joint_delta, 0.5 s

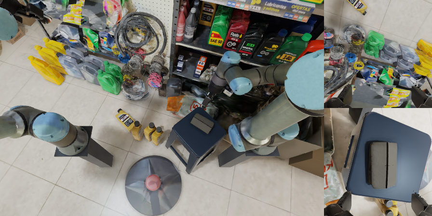R joints 102 -92 147 -135 -78 -42, 216 -233 12, -22 18 -96, -77 57 28, 88. L joints 72 -126 112 -104 -82 -15, 375 535 428, 48 1 -88, 1 100 1, 88. Camera -260 12 905, 45 1 -89, 0 -100 -1

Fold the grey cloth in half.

R507476492527493510500
